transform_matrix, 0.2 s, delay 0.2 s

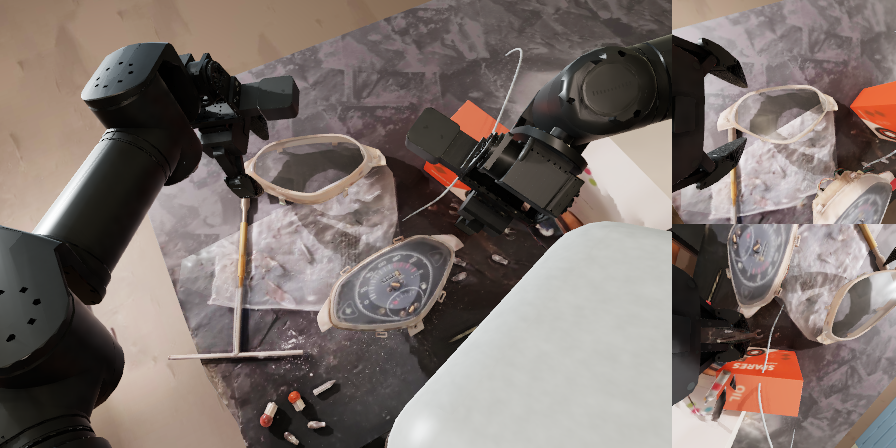R 291 -216 93, 16 -14 -98, 43 -88 19, 12. L 534 17 32, -14 -26 -96, -87 49 -1, 92. Camera 167 76 772, 28 -15 -95, -47 -88 0
right matrix: 0.891 0.426 0.157 0.291 0.447 -0.884 -0.137 -0.216 0.080 0.192 -0.978 0.093; gripper: 0.012
left matrix: -0.474 -0.869 -0.138 0.534 -0.830 0.494 -0.258 0.017 0.293 -0.008 -0.956 0.032; gripper: 0.092

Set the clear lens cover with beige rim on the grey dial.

right matrix: 0.872 0.476 0.110 0.292 0.488 -0.863 -0.133 -0.195 0.032 0.170 -0.985 0.148; gripper: 0.000
left matrix: -0.473 -0.870 -0.141 0.533 -0.832 0.494 -0.253 0.018 0.289 -0.002 -0.957 0.029; gripper: 0.058
